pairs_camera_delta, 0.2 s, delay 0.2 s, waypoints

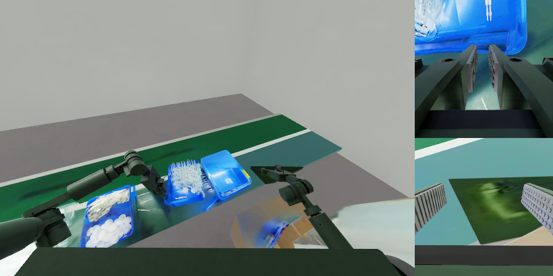R 413 216 901, -1 3 100, 100 4 1, 85. L -263 335 807, 21 74 64, 10 64 -76, 14. Base. Camera 835, 0 -78 -63

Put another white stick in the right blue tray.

R: position x=+0 y=+0 z=+0 | L: position x=-20 y=+14 z=-1 grip=+2 | base forward=+0 left=+0 turn_left=+0.0
